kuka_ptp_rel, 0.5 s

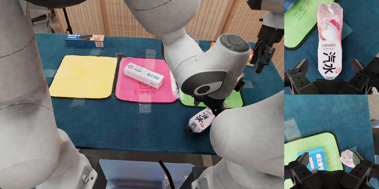R joints -10 1 -8 -133 -3 116 41, 409 -392 178, -29 5 -96, -93 21 30, 85. L joints -61 11 -2 -141 6 159 -66, 236 -208 91, 9 -10 -99, -74 -68 0, 85. Camera -172 6 664, 63 4 -77, 9 -100 2

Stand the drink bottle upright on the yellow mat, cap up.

L: PTP_REL {A1 0.34, A2 5.53, A3 0.29, A4 0.45, A5 0.71, A6 5.52, A7 0.88}
